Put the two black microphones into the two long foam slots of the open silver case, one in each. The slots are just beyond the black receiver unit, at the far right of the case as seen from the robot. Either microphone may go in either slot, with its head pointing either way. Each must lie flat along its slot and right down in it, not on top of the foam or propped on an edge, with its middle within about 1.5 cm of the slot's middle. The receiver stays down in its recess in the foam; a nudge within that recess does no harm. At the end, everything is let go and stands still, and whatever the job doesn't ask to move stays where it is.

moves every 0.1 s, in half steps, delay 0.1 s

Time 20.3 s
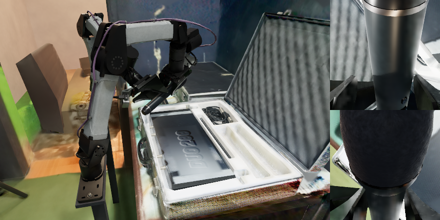C528 R504589456497592540578527443036 L499589446571555456474579556057

R500486500 L499508504
R500486500 L499508504
R500486500 L499508504
R500486500 L499508504
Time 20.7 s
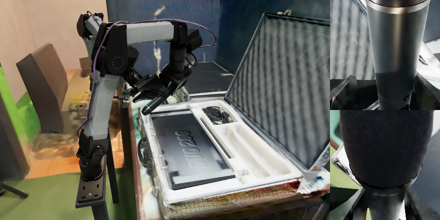C528 R504589456497592539578527443036 L499589446571555456475578557058

R500486500 L498508501
R498488499 L481494515
R498490499 L463480529
R511488484 L448470552501498504500
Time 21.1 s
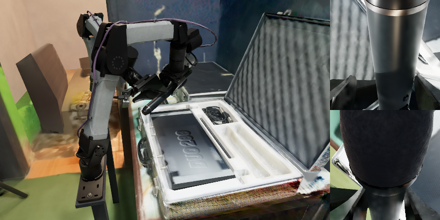C528 R504589457497592540578527443036 L498588446571555456475578557058

R525488472 L440472570502496507500
R527492470 L450494567504496509500
R541496451501494498490 L459526571509488521500
R545502438496488499490 L467548574510480532500
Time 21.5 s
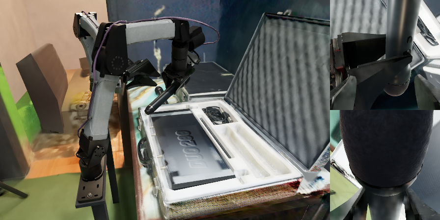C528 R508587454500591541578526443036 L491576453574549454478582553058

R536506446496486501490 L473550565510480532500
R537514444492478500490 L479542575505472535500
R534528445485468500490 L487532584500464537500
R540538439481462501490 L494528594497456541500
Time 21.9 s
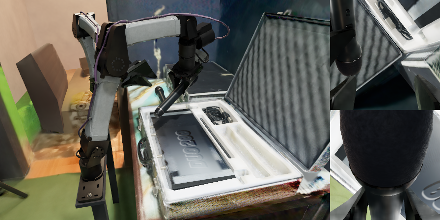C528 R515583446505591541581520446036 L487580461570559461465577554058

R547544430477460500490 L495532596494454542500
R549548422476458497490 L494544594495454546500
R548548418474456497490 L493554591495456548500
R551548417472454496490 L493560583494458550500
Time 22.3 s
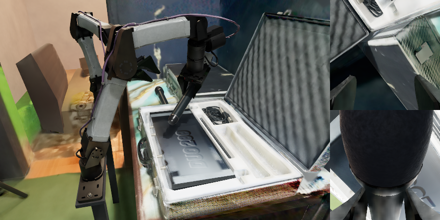C528 R523585438504593536590513458036 L489580474569568474444572541058

R553548417472454496490 L493570577493460552500
R553552415470454496490 L492574573493460554500
R554554413470452498490 L492574571491460554500
R556558414468452497490 L493572567489460553500
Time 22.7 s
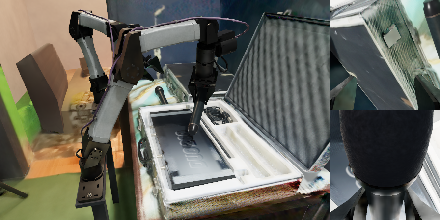C528 R532587428506596529597502475036 L492584486560578486425562525058

R558560415468452497490 L492572564489460553500
R558564415468452497490 L489574561487460552500
R561564416468452495490 L487574559487460552500
R547554437473462499490 L478560540490472543500
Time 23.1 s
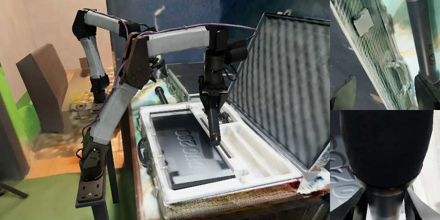C528 R541592417507598520600494495036 L495591497548588494413548506058

R554556441476464497490 L477558535488472540500
R565564441476462497490 L477558537488470542500
R561562447478468498490 L481556536488472540500
R560564449482476499490 L480562542490472541500
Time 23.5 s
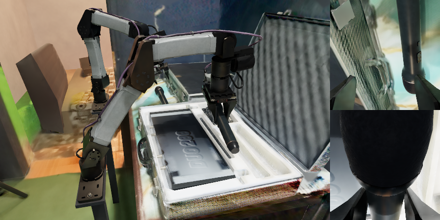C528 R547596410507599513599492511036 L498596503538593497407537493058

R554560457485482500490 L473564538489474538500
R550556464487486501490 L474562540490476537500
R542554468489490503490 L472556532491480533500
R530546473489492503490 L471550523492486529500
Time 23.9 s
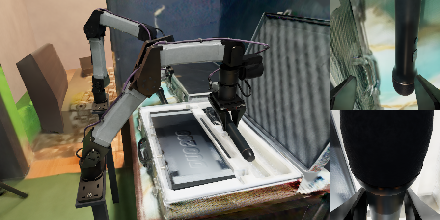C528 R554600406508599511598490518036 L499602510529596499406528482058

R519540476489494503490 L470544517491490524500
R512536479490494506490 L470544517491490523500
R510534480490496506490 L471544515492492521500
R510534480490496506490 L469548514492494521500
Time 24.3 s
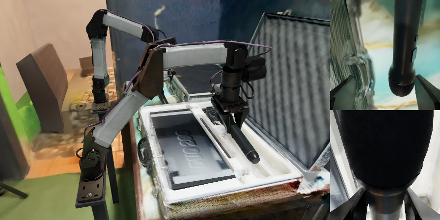C528 R556601406509599511597489520036 L499604513526596499406526478058

R508536479490498506490 L467552513492496521500
R507534481492498506490 L469554514494496521500
R506524487493498504490 L472552511493498519500
R502512492 L476546506493498519500
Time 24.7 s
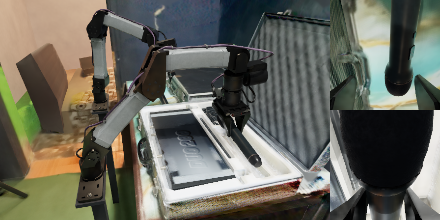C528 R557605404507599508597492521036 L498606515525597499406524477058

L474544503493498519500
R499496502 L475540501493498519500
R499496504 L475538501493498517500
R497496503 L475538501493498517500
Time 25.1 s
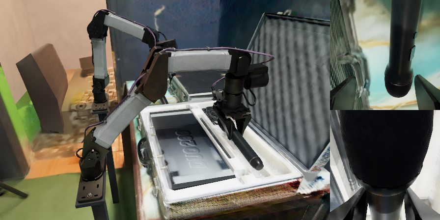C528 R557606403506600506597493522036 L498607516524597499406523476058

R497496503 L475534499494500515500
R497496503 L482522497497500512500
L488508497498500506500
R498496501 L494502500
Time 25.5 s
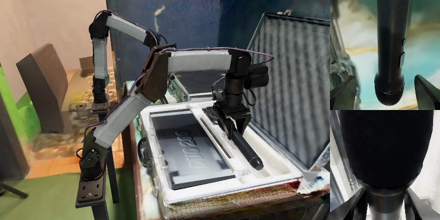C528 R557606403506600506597493522036 L496611516519598496405517476058

L496500501
L496500501
L496500501
L496500501
L496500501
L496500501
L496500501
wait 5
R506506502
R512514503
R512526503501500504490 L502520501
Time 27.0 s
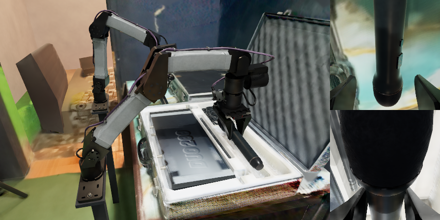C528 R557606403506600506597493522036 L496611516518598496404516476058

R513540504500500506490 L506542500
R513554504500500508490 L513562498
R507570504498500514490 L528570496500502494500
R507574504498500514490 L539564494499500489500
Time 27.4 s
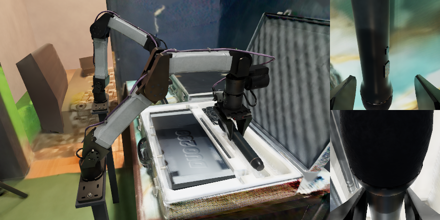C528 R558608403505600506597494522036 L492618516512599497404511476058

R507572504499500512490 L543554494499500487500
R507564504497500510490 L543540494498500485500
R506558502498500508490 L537532494498500487500
R502558501497500510490 L533518495499500487494
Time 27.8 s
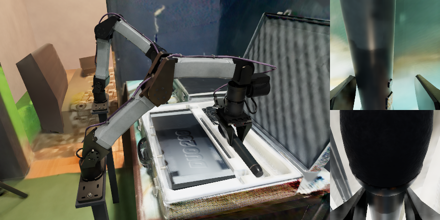C528 R559613403502600505597497522036 L494627516512599497404511476058

R498560499499500510490 L531510494499500489494
R496558501499500512490 L528506496499500489462
R494552500499500512490 L524504496498500491465
R496544501499500510490 L522504496498500491478
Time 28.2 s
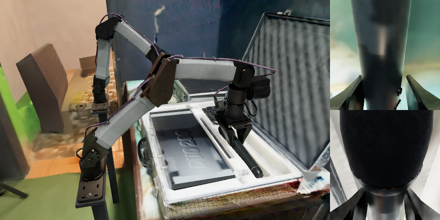C528 R559616403502600505597497522036 L496628516515599497404513476037

R496542501500500508490 L518504497500500494484
R496540501500500508490 L516504496499500496484
R496540501497500510490 L516504496499500496484
R496534501498500508514 L516504496
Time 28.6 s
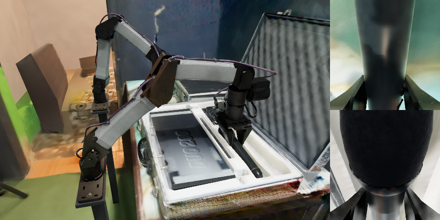C528 R559617403501600505597498522036 L496628516515599497404514476035

R496524499498500506506 L516504496
R500508500 L513504498
R500504500 L509504496
R500504500 L505504497
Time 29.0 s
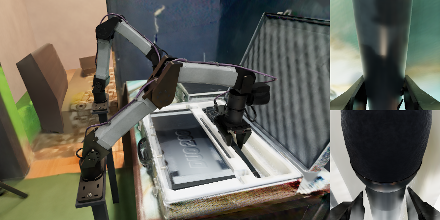C528 R558620403498600504598501522040 L498628516517599497404516476035

R500504500 L501504496
R500504500 L499504496
R500504500 L499504496
R500504500 L495484496
R500504500 L492464498
R499484502501500498500 L485430494
R497464503 L480396490
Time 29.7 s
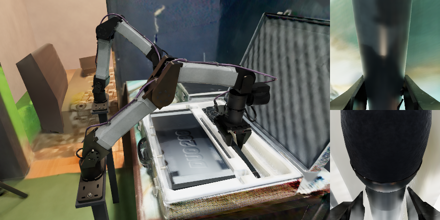C528 R558620403498600504598501522040 L498628516517598497404516475035

R485432510502502492500 L473360480500506494490
R474400520503502488500 L463334471499512487490
R472406517503502490500 L461362476499510487490
R451380532509514490500 L461380476501518484490
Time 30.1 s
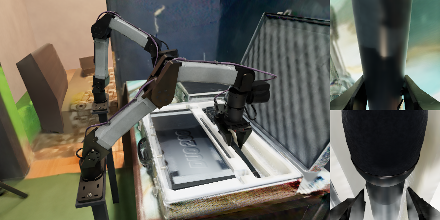C528 R559617404500600504598499522040 L498614512521598495404520479035

R428372540514526494500 L460402474504524480490
R415376544521534500500 L462408464505532474490
R405384550524538503500 L466410459505536468490
R413408544523534507500 L471426471506530473490
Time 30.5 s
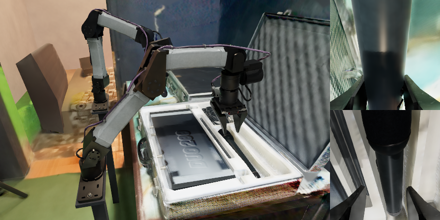C528 R554603410508599509599491512040 L495603505530595491405529489035

R411422543524534509505 L481434472506530473490
R408428546528536512505 L491436466507530467490
R415434542526532512500 L496438470505528466490
R413426548526532512500 L503434461505530460490
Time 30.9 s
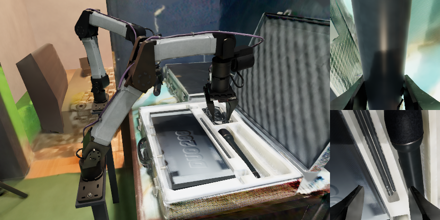C528 R546595415509598517600491496045 L491600498535593486406535503035

R410424553527534514500 L510430457505530454490
R415434544523528515500 L512434464504526457490
R410434547524530517507 L514434458503526453490
R405432550526532518507 L521432454502528451490
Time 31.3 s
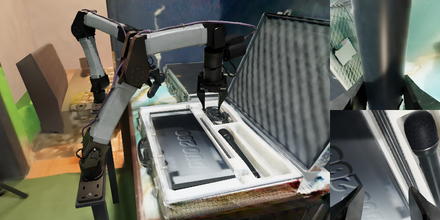C528 R539588422510596525598495481046 L490598490542589481412545517035

R416442540523528515505 L519434462501524454490
R410438545524528517500 L523430455500526450490
R409438551526532518500 L527428448497528445490
R424446541521526514500 L525430457497524451490
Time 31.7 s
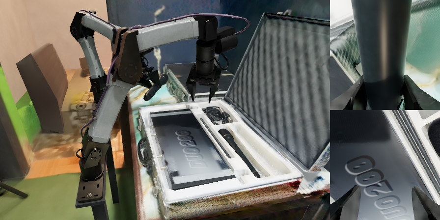C528 R531584429508595532595502468052 L490598482548584476421554529035

R418446545520526516505 L529426450496526447490
R419444550522530519505 L535420443494528442490
R411446558521534523500 L533422428495534438490
R408446561522534525500 L535420423493538436490
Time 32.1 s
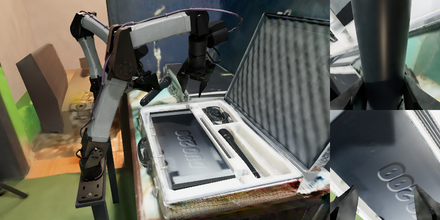C528 R523580436506593536589511456056 L490599474553579469433562541035

R405448564518532524500 L541414422490536435490
R405452564514530523500 L543414423490534435490
R422458546512522518500 L537414442489524445490
R439462531506516516500 L536418438490524449490
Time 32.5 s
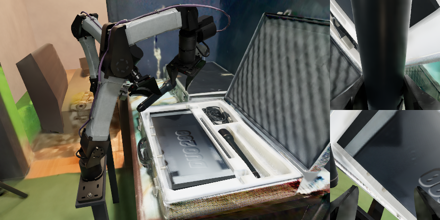C528 R513577446502592540581521446056 L492599464559569458453572551035

R454464514502512513500 L535420437488522453490
R460464509501508513500 L534424433488522453490
R465472507499504512500 L526426445489516459490
R470484504499502512500 L524422453487512465490
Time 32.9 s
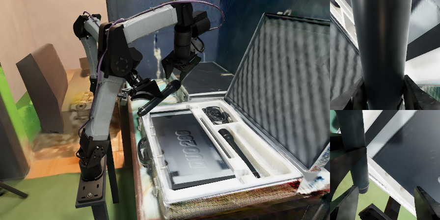C528 R509574449502591541578524442056 L494599457561563452466575556035

R471490498499502512500 L523418457487508467490
R474488497500502508500 L524420459486506469490
R476486497500502506500 L524416461485504471490
R478486498500500506500 L527410464483502470490
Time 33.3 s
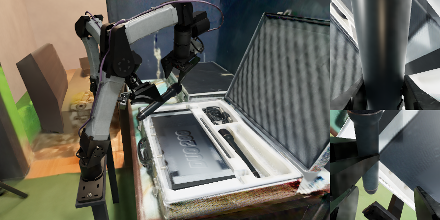C528 R508574450500592539577526441056 L494601452560562450470576558035

R480486498 L531404463484500468490
R485486500 L534400462482500468490
R489490501 L533398464482500468490
R494494500 L533398472482498468490
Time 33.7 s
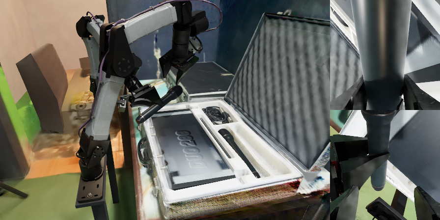C528 R506573449498592539576527441056 L494603449559563449471575559035

R498494501 L529398477483498470490
R499496502 L531398480483498470490
R502496501 L530398482483498470490
L528400481483498470490
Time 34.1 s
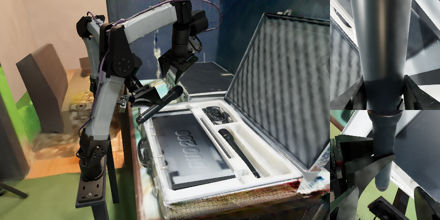C528 R505573449497592539576528441056 L495602448559562448471576558035

L528402483483498470490
L525408484485498473490
L516426488487498480490
L507448496491500487490
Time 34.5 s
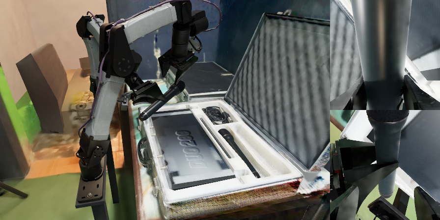C528 R505573449497592539576528441056 L498595446564555447477580555035

L502468499494500492490
L499488502
hold
L498506501
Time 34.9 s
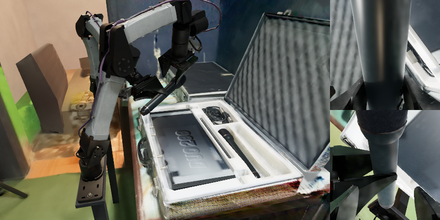C528 R505573449497592539576528441056 L499589446567549445482583552035

L498506501
L498506501
L498506501
L498506501
L498506501
L498506501
L498506501
L498506501
L498506501
L498506501
L498506501
L498506501
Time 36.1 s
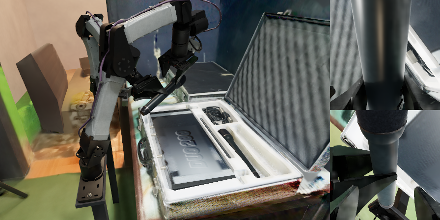C528 R505573449497592539576528441056 L499589446567549445482583552035

L498506501
L498506501
R499506504503500497500 L498506501
R496512505506500493500 L498506501
R493534510505498495500 L498506501
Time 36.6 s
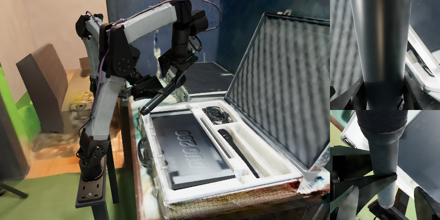C528 R505573449497592540576528441056 L499589446567549445482583552035

R494550521504496495500 L498506501
R499562533503496497500 L498504499
R504568538
R507562535
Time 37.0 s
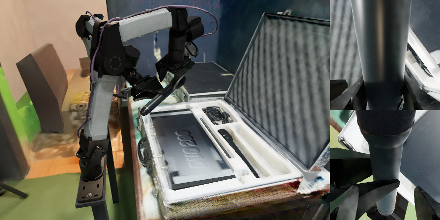C528 R503579450497592540577528443056 L498590446567550445481583553035

R506552531501500496500
R506538524
R505532520
R505526512
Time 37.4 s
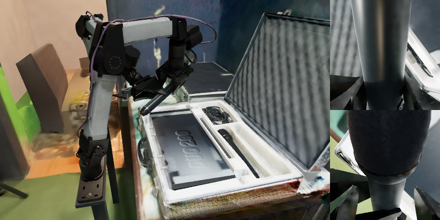C528 R503586454497591541578528444056 L498590446567550445481583553035

R502520507
R501516504
R499516502
R498516501496502501491
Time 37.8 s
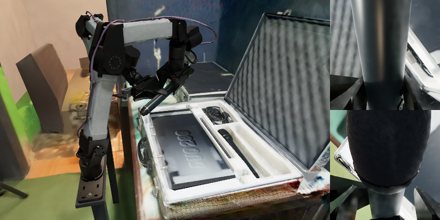C528 R503586455498591542578528444056 L498590446567550445481583553035

R498516501496502501491
R498514499496502501494
R501512498
R502508499
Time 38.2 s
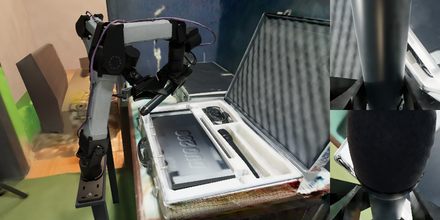C528 R503588456497591541578527444048 L498590446567550445481583553035

R502504499
R502502501500500500471
R500502500500500500471
R500502500500500500481
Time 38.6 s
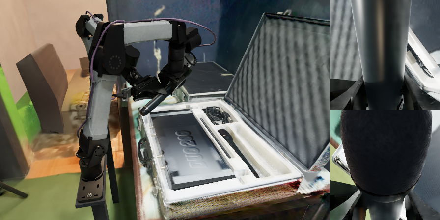C528 R503588456498591540578527443036 L498590446567550445481583553035

R500502500500500500483
R500502500500500500483
R500500500500500500483
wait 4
L502498501500500500524
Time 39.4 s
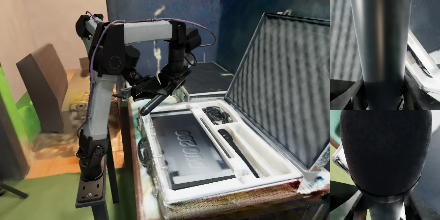C528 R503588456498591540577527443036 L498590446567550445481583553035

L502498501500500500524
L502500501500500500520
R501496502 L499508502
R499496502 L499516504
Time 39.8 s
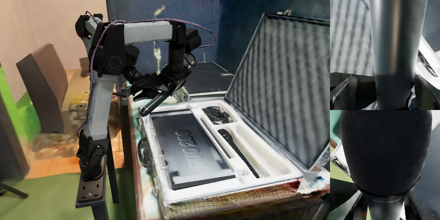C528 R503589455498592539577526442036 L499588446568548444483584551057

R499496502 L499518504
R499496502 L499516504
R499496502 L499516504
R499496502 L499516504
R499496502 L483504516
R499496502 L467490530
R516494488 L448476545
R533492472 L434468556
R551492452502506501490 L434468556
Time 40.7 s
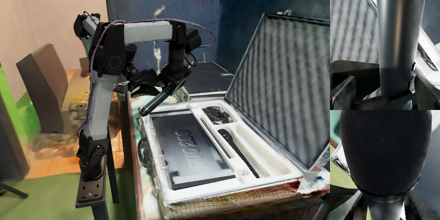C528 R504589455498592540578527443036 L495583449568547443484585550058

R566494438501512502490 L436484557509498507500
R553500444498512506490 L446514549514496510500
R543508450499522510490 L443518553515496513500
R536510454501532513490 L440514558513496512500
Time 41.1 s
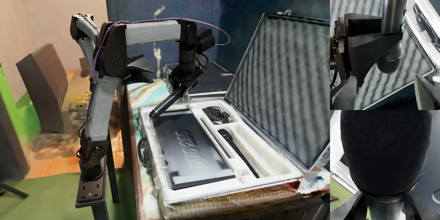C528 R515587446504590543573526437036 L486573455569543441487587548058

R536510454502542515490 L437504561511496512500
R538512453501550517490 L439500560509494511500
R540514455503554518490 L459518542513494512500
R541516460504554516490 L477526529513494512500
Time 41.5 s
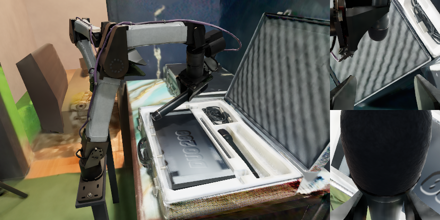C528 R521587439508590542559530425036 L478568461568544441487586549058

R544518463504556514490 L491526518510494509500
R546520461504556514490 L496516513506494508500
R548520462505558512490 L497510512503494505500
R551520458503560511490 L497508510503496505500
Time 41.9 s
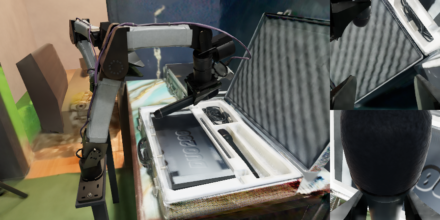C528 R527587433514590542537535414036 L476570463567548443484584552058

R552522457503560511490 L498506508
R554522457503560511490 L497502503
R554526455503560511490
R556528456502560513490 L500496500
